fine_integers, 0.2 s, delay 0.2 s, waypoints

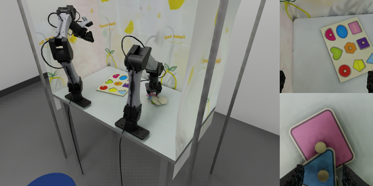R 334 -146 32, 23 17 -96, 69 -72 4, 45. L 218 307 357, 65 -7 -76, -10 -99 0, 93. Camera -633 -763 787, 67 51 -54, 60 -80 0
33362,-14611,3160,-28201,-11460,-4298,4485,21769,30714,35719,29078,-1536,10807,9337

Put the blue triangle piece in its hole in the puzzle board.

32976,-14757,2832,-28293,-11092,-4073,4490,21802,30628,35761,29073,-1764,10779,9400
